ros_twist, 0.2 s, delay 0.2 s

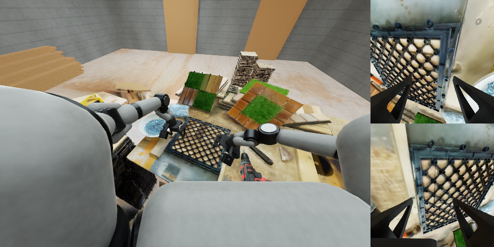R 375 -133 62, 13 29 -95, 40 86 32, 89. L 487 108 59, -13 -28 -95, 41 86 -31, 89. Base. Camera 68 62 597, 69 0 -72, 0 -100 0

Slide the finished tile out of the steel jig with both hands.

right_twist: {linear: {x: 0.000, y: 0.000, z: -0.019}, angular: {x: 0.00, y: 0.00, z: 0.01}}
right_gripper: {position: 0.090}
left_twist: {linear: {x: 0.010, y: 0.003, z: -0.006}, angular: {x: 0.01, y: -0.03, z: 0.00}}
left_gripper: {position: 0.089}
cmd_vel: {linear: {x: 0.000, y: 0.000}, angular: {z: 0.00}}
